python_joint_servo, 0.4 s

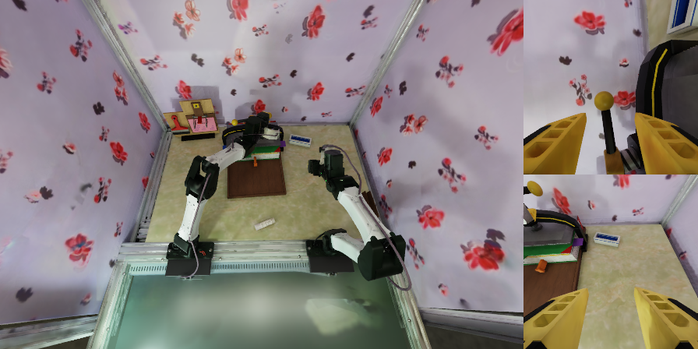R joints 10 61 45 -21 8 6, 331 -268 204, 80 1 -61, 1 -100 0, 57. L joints -33 130 103 11 -9 88, 572 -36 218, 89 -39 -25, -23 11 -97, 59. Camera -167 -2 963, 50 -1 -86, -2 -100 0
right.servo_j([0.182, 1.059, 0.782, -0.375, 0.135, 0.100])
right.gripper.move(0.057)
left.servo_j([-0.573, 2.265, 1.806, 0.201, -0.155, 1.532])
left.gripper.move(0.059)

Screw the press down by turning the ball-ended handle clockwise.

right.servo_j([0.182, 1.040, 0.803, -0.388, 0.124, 0.087])
right.gripper.move(0.058)
left.gripper.move(0.061)
